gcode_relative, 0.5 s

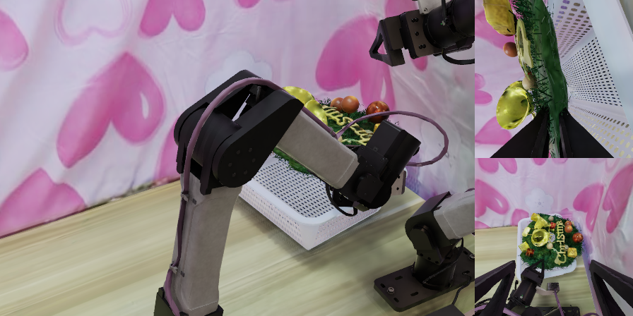R 154 -219 390, 80 0 -60, 0 -100 0, 90. L 203 -169 147, 85 -32 -42, -35 24 -91, 8. Camera -502 380 752, 75 -36 -56, -44 -90 0

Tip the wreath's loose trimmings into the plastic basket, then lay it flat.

T2 G91 G1 X2.4 Y-4.6 Z11.2 A-2.6 B-0.6 C0.2 S0.0
